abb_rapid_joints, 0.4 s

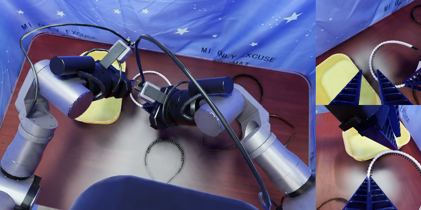R joints -46 -29 46 -92 -67 56 -122, 380 82 112, 11 72 -68, 99 -15 0, 3. L joints -20 23 -6 -116 30 84 94, 446 144 145, 55 -31 -78, -50 -86 -1, 33. Camera 141 -9 878, 31 7 -95, 21 -98 0
T_ROB_R: MoveAbsJ [-46.4,-29.3,45.5,-92.0,-66.9,56.0,-122.2], vmax, fine, tool0;
T_ROB_R: g_MoveTo 3.4;
T_ROB_L: MoveAbsJ [-20.4,22.5,-6.4,-116.5,29.5,84.0,94.4], vmax, fine, tool0;
T_ROB_L: g_MoveTo 33.2;

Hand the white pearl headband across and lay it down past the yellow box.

T_ROB_R: MoveAbsJ [-46.3,-29.3,45.5,-92.1,-67.0,56.0,-122.3], vmax, fine, tool0;
T_ROB_R: g_MoveTo 0.0;
T_ROB_L: MoveAbsJ [-20.6,21.7,-7.4,-114.0,28.5,82.1,94.8], vmax, fine, tool0;
T_ROB_L: g_MoveTo 31.9;
